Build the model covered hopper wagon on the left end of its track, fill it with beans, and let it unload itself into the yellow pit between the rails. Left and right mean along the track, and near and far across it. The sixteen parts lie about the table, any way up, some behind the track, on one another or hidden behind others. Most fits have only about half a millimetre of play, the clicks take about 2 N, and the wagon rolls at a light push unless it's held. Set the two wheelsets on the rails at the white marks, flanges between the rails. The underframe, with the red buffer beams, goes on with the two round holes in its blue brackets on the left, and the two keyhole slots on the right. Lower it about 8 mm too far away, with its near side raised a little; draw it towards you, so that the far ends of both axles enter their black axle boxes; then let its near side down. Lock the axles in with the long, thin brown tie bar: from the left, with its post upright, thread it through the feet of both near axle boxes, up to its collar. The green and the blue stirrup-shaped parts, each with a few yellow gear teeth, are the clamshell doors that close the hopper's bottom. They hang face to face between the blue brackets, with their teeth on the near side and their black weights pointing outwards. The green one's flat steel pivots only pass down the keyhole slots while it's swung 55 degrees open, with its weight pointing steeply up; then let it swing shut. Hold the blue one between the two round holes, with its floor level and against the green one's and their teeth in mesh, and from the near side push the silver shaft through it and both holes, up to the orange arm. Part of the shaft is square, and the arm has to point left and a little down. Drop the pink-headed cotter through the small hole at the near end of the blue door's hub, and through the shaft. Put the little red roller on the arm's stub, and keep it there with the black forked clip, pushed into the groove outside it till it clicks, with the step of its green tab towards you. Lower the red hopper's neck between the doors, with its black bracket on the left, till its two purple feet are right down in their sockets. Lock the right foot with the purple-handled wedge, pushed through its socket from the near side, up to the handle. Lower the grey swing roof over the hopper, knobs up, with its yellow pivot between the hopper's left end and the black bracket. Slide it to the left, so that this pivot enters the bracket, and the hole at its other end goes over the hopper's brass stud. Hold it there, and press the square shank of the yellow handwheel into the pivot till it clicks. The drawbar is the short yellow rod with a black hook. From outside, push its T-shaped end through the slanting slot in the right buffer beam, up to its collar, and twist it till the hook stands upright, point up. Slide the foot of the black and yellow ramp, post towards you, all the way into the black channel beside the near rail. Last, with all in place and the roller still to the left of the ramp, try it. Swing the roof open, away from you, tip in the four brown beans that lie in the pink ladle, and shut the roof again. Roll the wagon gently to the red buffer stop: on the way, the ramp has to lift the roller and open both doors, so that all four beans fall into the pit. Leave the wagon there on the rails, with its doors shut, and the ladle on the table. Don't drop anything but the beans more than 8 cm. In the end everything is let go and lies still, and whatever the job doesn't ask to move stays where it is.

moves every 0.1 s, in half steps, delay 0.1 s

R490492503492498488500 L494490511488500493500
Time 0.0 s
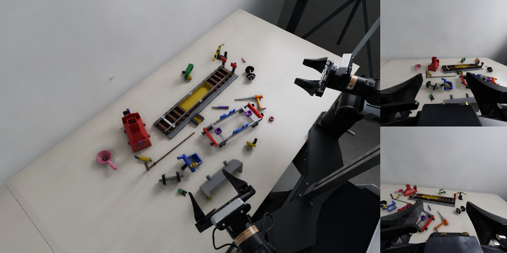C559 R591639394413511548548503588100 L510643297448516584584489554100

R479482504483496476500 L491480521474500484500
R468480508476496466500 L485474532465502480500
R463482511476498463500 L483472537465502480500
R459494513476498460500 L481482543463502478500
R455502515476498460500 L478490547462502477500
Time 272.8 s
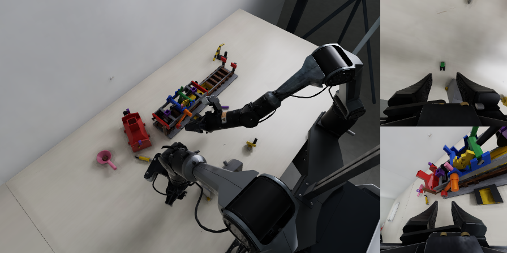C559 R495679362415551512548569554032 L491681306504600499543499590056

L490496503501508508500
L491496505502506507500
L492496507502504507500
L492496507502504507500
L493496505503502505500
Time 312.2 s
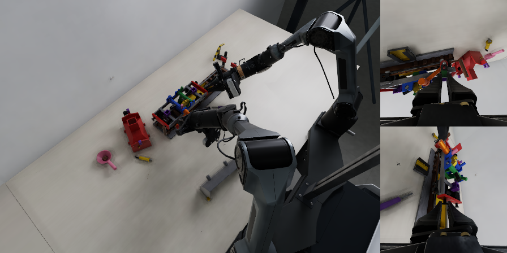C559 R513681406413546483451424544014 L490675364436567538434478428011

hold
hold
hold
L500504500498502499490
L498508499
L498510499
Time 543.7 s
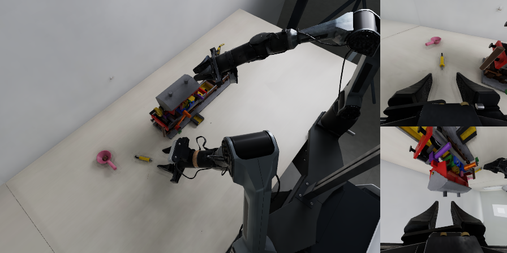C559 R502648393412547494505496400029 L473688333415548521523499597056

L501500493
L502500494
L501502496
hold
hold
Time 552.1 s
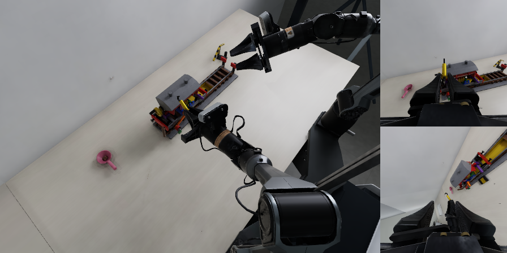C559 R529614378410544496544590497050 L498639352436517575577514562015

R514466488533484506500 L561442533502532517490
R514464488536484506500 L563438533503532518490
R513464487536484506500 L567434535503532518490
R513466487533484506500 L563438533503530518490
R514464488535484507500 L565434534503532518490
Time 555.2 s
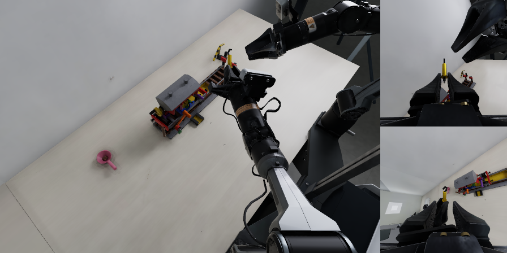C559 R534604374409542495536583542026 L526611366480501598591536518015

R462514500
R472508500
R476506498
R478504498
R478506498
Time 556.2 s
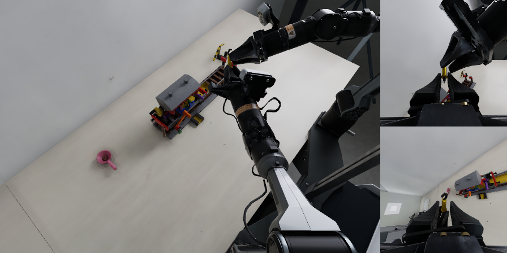C559 R525609374410542495537583541025 L526611366480501598592536518015

R493500499
R496496499
R497496500
hold
hold
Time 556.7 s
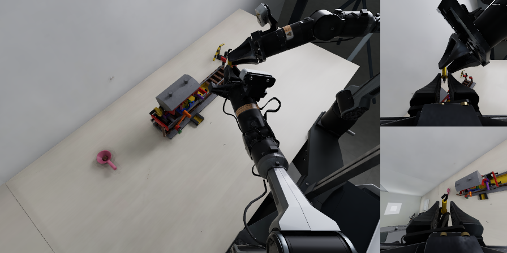C559 R524609374409542494536583541025 L526611366480501598592536518015

hold
hold
hold
hold
R500500500500500500475
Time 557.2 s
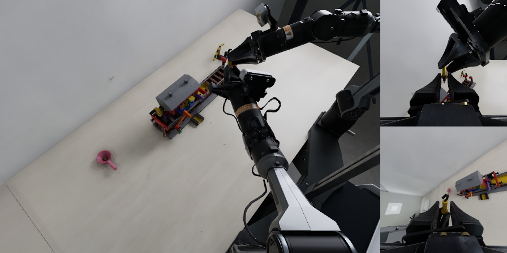C559 R524608373409542494536584541025 L526611366480501598592536518015

R500500500500500500475
R500500500500500500488
R500500500500500500491
R500500500500500500491
R500500500498500499491
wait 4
L500500500500500500514
L500500500500500500514
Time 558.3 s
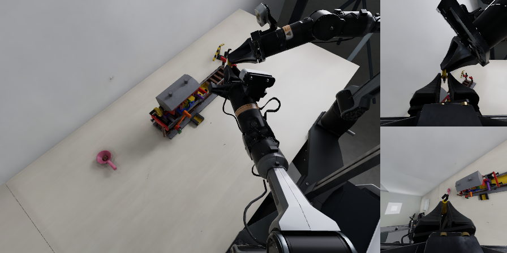C559 R524608374409542494536584542010 L526610366480501598591536519017

L500500500500500500511
hold
R503504500
R502504501
L504502488
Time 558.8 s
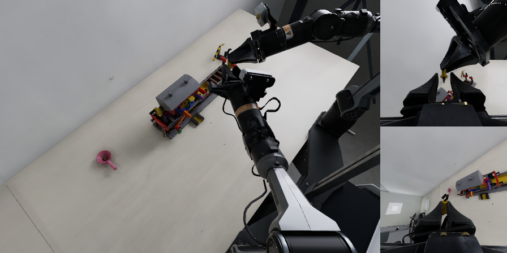C559 R524608373409542494536584541010 L526610366480501598591536519028

L507502475
L509502466
L507502465
L504502470
L503504474
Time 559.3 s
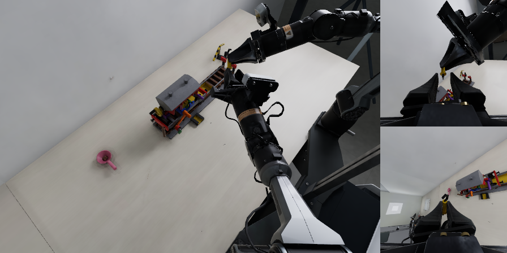C559 R524608373409542494536584541010 L527610361480501598592535518028

L503504477
L503504477
L503504477
L503504477
L502504484
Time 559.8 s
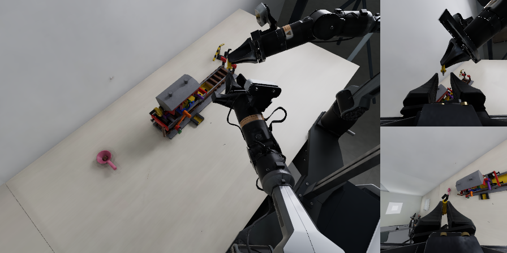C559 R524608373409542494536584541010 L528610357480501598592535518028

L500504490
L499504494
L499504494
L499504494
L499504494
L501502496
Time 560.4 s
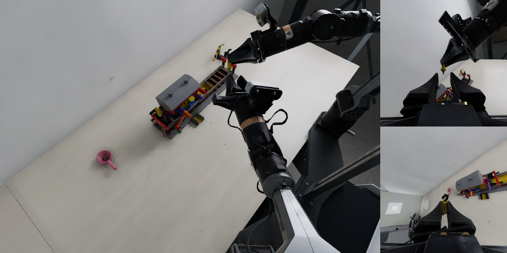C559 R524608373409542494536584541010 L528611356480501598592535518028

hold
hold
hold
hold
R498488512495508493491 L482524503496492492494
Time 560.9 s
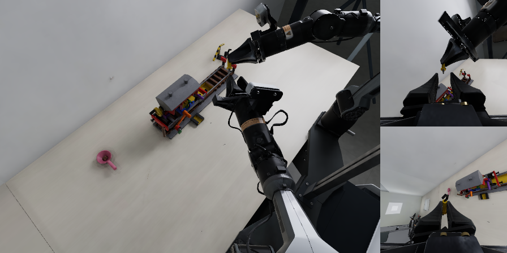C559 R524608373409542494536584541010 L528611356480501598591536518028

R496476525489514488491 L465550508493482484494
R495472529486516486491 L460558509491480483500
R493478535486518486491 L454572512487476482500
R491490537484520482491 L450578514486474479500
R491498534484520482491 L452572513488476480500
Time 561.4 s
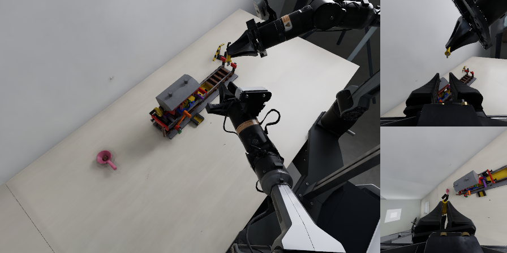C559 R523606378414550498548583529010 L521620357467508594592526530023

R493506535482520481491 L452574513488476480500
R491510537482522481491 L450576514488474480500
R493510535484520485491 L454568512489476481500
R493514535483520483491 L449568513492474478500
R491520537481520482491 L446568513490474477500
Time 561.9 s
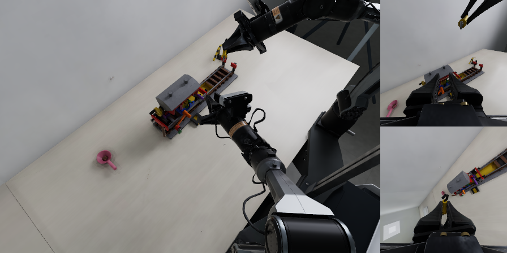C559 R522609385421562502561578512010 L513634358454521587589518542023

R492518532485518483491 L450560514493476479500
R491526534484520482491 L450564514492474478500
R491530537482522481491 L450570514490474477500
R493528535484520485491 L453564514491476480500
R493536535483520483491 L452568513491476480500
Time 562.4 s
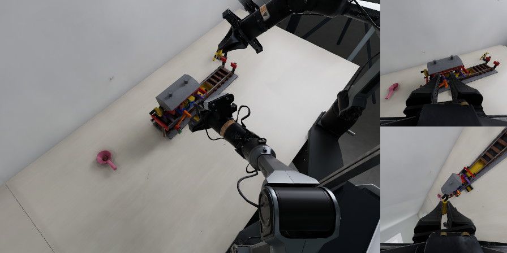C559 R520616391431572504572569494010 L503646360443533576582510557023

R493542535481522482491 L450574514490474477500
R493538531483520483491 L457568512489478478500
R493546531483520483491 L457572512489478476500
R491554534481520482491 L454578512489476476500
R491548531483520483491 L457570512489480478500
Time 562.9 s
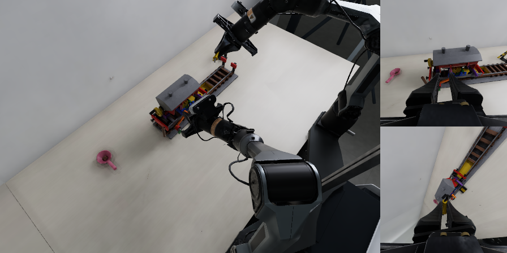C559 R519625397440580504578559479010 L495657362437544564572503569023

R491556531481520482491 L474548507493488487500
R491562531481522482491 L488526506495496493500
R493558528483520483491 L495514506
R493564528483520483491 L498510506
R492566529483520483491 L498510506
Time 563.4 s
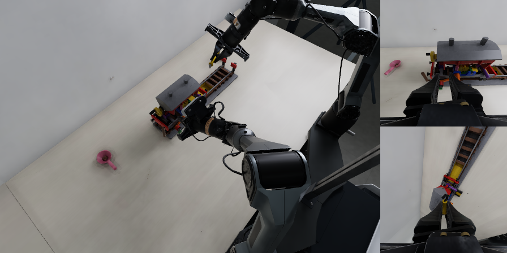C559 R518640404453588500581543461010 L491663363435550558567502574023

R490568528481520485491 L498510506
R490572528483520483491 L499510504
R492574527483520483491 L499506502
R492576527483520483491
R493550518488514490491
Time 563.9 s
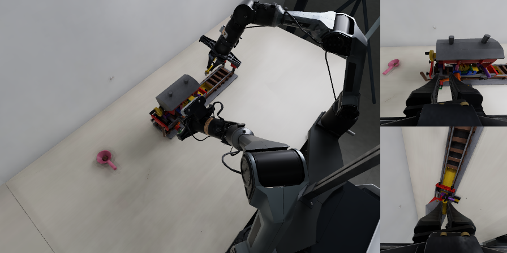C559 R517655410463593496580530448010 L491665363436551558567502574023

R493550518488514490491
R492556519488514490491
R491564521486516489490
R496552515490514490490
R496544512492512491490
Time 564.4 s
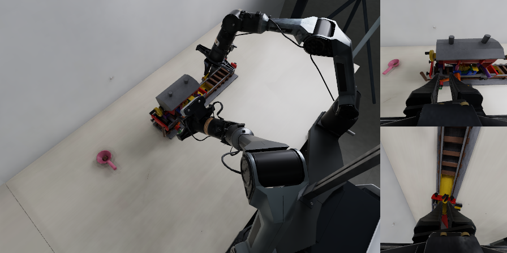C559 R516670414471595491577518438010 L491665363436551558567502574023

R495534509494508495490
R494530511495508496490
R495528509495508496490
R494522508497508498490
R493516505496506499490
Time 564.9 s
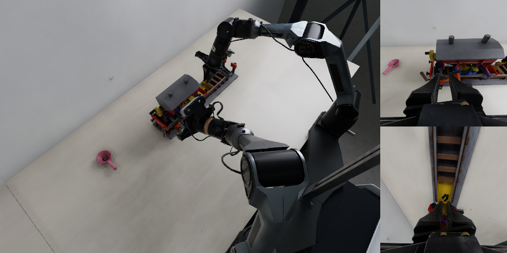C559 R516678416475596488575512435010 L491665363436551558567502574023

R493512505497506500490
R492510507497506500490
R492510507497506500490
R492512507497506500490
R493506505
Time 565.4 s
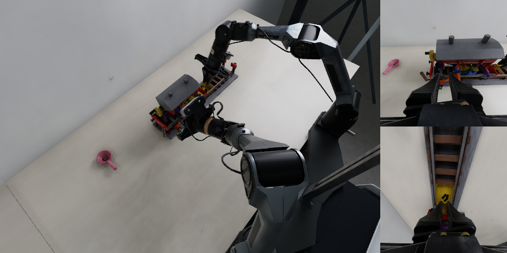C559 R516681416476596486575509434010 L491665363436551558567502574023

R493500505
R492494504
R493492502
R494494501
R496494502
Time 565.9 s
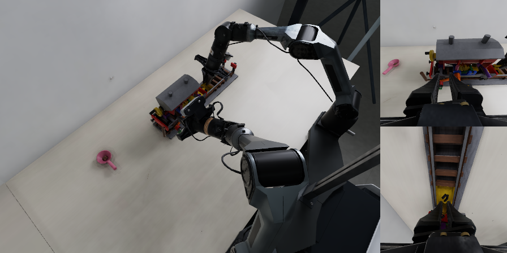C559 R516682417476596486574509433010 L491665363436551558567502574023

R496494502
R496496502
hold
hold
hold
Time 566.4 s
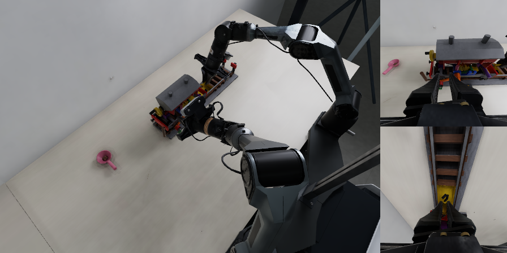C559 R515681417475596487573510432010 L491665363436551557567502574023

hold
L496504505
L493506509
L493506509
L491506508
L490506510
L491506508
L493506509
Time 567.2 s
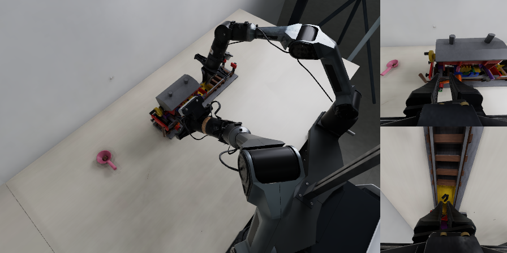C559 R515681417475596487573510432010 L489666365436551557567502574023

L491506511
L493506509
L491506508
L490508510
L493506509
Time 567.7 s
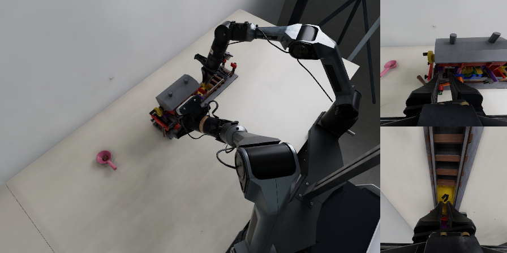C559 R515681417475596487573510432010 L487668366436551557567502574023

L491506511
L491506511
L491506508
L491506508
L490506510
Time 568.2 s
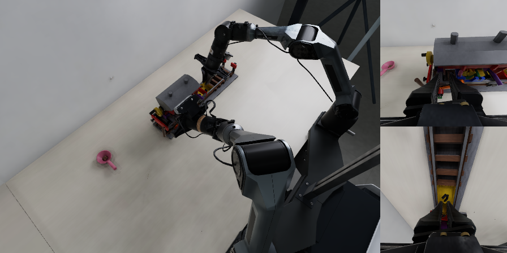C559 R515681417475596487573510432010 L486669368436551557567502574023

L493506509
L491506511
L490508510
L491506508
L495504506
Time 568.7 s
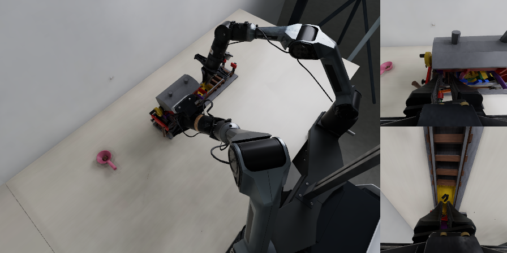C559 R515681417475596487573510432010 L484671370436551557567502574023

L498500503
hold
hold
hold
L500498503501500498478
L502498501501500498478
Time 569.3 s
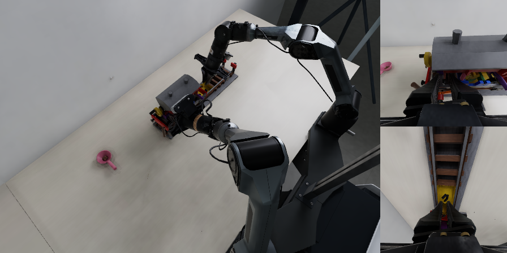C559 R515681417475596487573510432010 L483671370436551557568502574010

L500500500501500498491
hold
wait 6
R498500493501498498490
R497500488
R497500488
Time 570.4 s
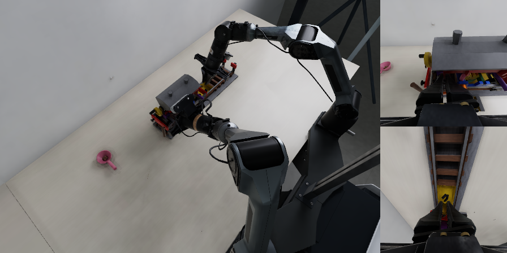C559 R515681417475596487573510432010 L483671370436551558568501574004

R499500489
R500500490
R501500493
R501500493
R501500493
R501500496
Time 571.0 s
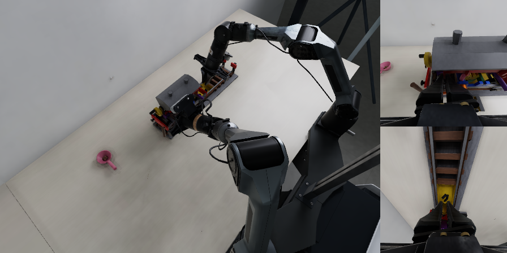C559 R515681416475596487573510432010 L483671370436551558568501574004

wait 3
R500500497
R497500495
R493500492
R492500491
R491498493
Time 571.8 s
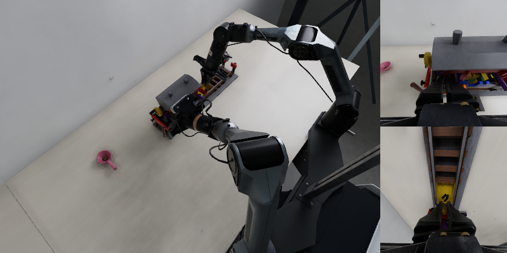C559 R514681415475596487573510432010 L483671370436551558567501574004

R489498488
R489500488
R490500487
R492500491
R495500493
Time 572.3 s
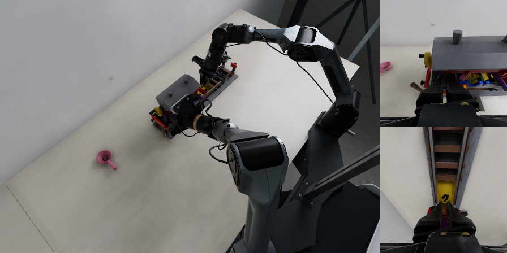C559 R513681414475596488573510432010 L483671370436551558567501574004

R497500495
R495500496
R495500496
R497500495
hold
hold
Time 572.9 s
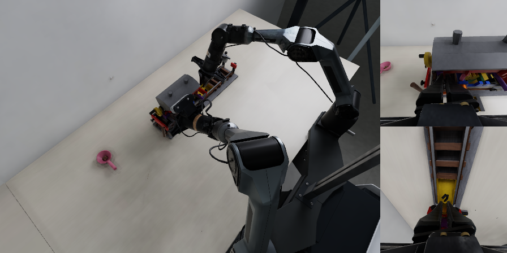C559 R512681413475596488573510433010 L483671370436551558567501574004

R498500499507498508490
R496500499515498517490
R496500499522498523490
R496500499526496526490
R494500498526496528490
R496498499526496528490
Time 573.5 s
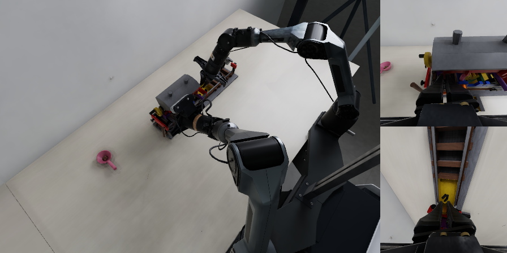C559 R512681413465594497571525434010 L483671370436551558567501574004

R496500499527496530490
R494498498527496530490
R494498498526498528490
R494500498525498530490
R496500499525498530490
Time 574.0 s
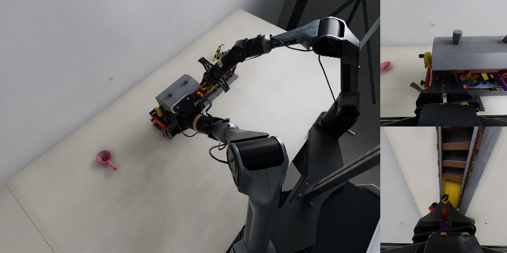C559 R512681414447583513563550440010 L483671370436551558567501574004

R496500499525498530490
R497498500526498528490
R497498500528500525490
R499498502522500517490
R500498500515500510490
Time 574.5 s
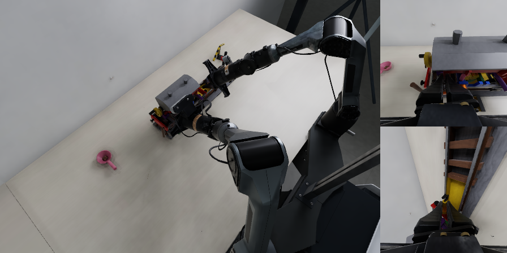C559 R511681414434571524554567449010 L483671370436551557567501574004

R502498501507500503490
R502498501506498502490
hold
hold
hold
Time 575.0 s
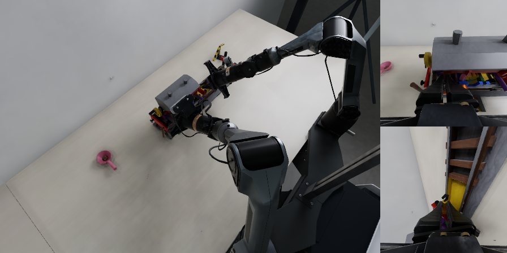C559 R511681414432568526552570451010 L483671370436551557567501574004

hold
hold
hold
hold
R502500501500500500514
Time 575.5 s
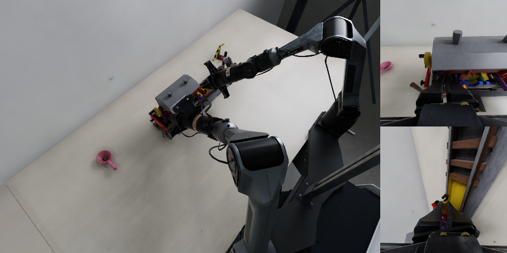C559 R511681414431568527552571452010 L483671370436551557567501574004

R500500500500500500514
R500500500500500500511
hold
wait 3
R513502503498502496500
R523508503497504495500
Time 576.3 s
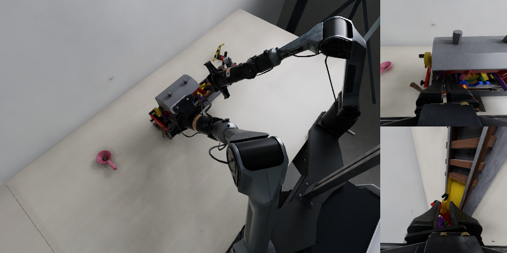C559 R511681413431568527552571453023 L483671370436551557567501574004

R537492496497502495500 L500500500500500500519
R544478489 L500500500500500500519
R538462484498500499500 L508496496500500500514
R528454484502498501500 L512490492
R517468488 L510490490
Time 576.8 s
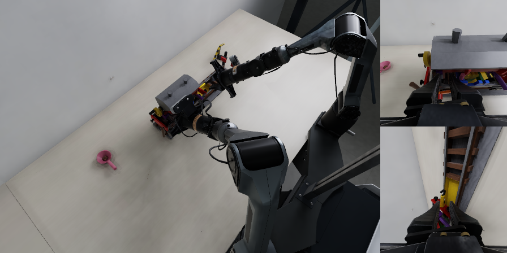C559 R518676411432568526552571452023 L484671370437552558568501573022

R509486492 L514482483
R505500494 L516478477
R505506494 L517478475
R503506493 L513478477
R503506493 L509480479
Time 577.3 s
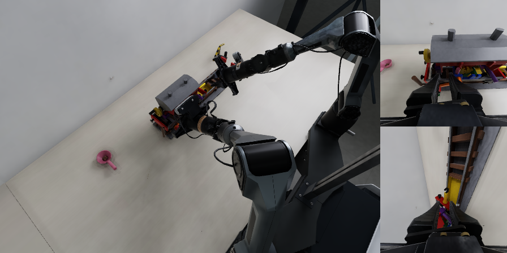C559 R519673411431567527552571453023 L488669367438553558569500573022

R502504494 L505480481502496504500
L505482481502496504500
L505482481
L507482482
L503484487
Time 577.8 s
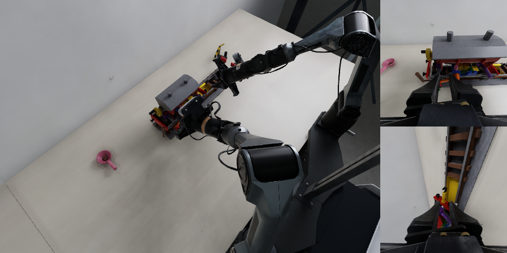C559 R519674410432568526553571453023 L491667365438552558569500573022

L499488489
L495490491
L493490492
L493492492
L493490492
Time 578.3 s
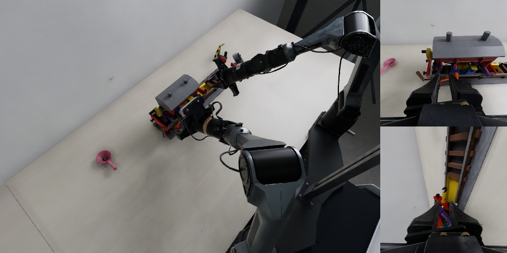C559 R519674410432568526553571453023 L491666364438552558568500573022

L495492493
L498496496
hold
hold
hold
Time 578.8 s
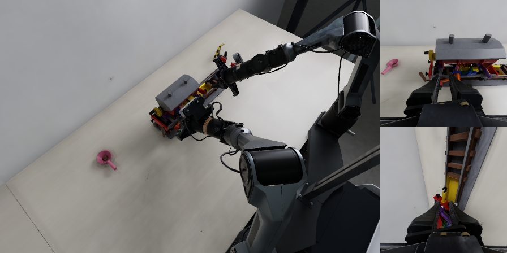C559 R519674410432568526553571453023 L491666364436551558567501574022

hold
R498494516510492500533
R497488533518484499533
R492478545527474496519
R491468557532474492500
R491474544524482496500
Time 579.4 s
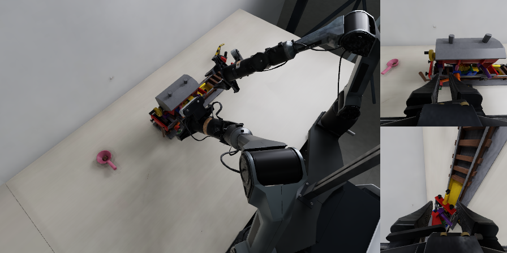C559 R518672414431568526559573465055 L491666364436551558567501574022

R494488526512490497500
R497496513506496499500
R500498510
R498498512
R498498512
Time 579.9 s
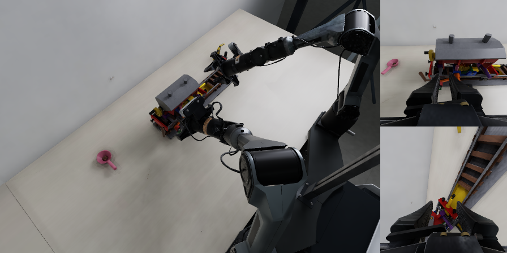C559 R518670417431567526563574475055 L491666364436551558567501574022

R498498509
R499500507
hold
hold
hold
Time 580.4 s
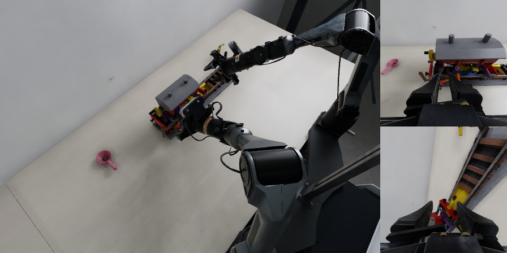C559 R517669418431567527562575475055 L491666364436551558567501574022

hold
hold
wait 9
R503496518511494496500
R506494538522486495500
R508486555532478489500
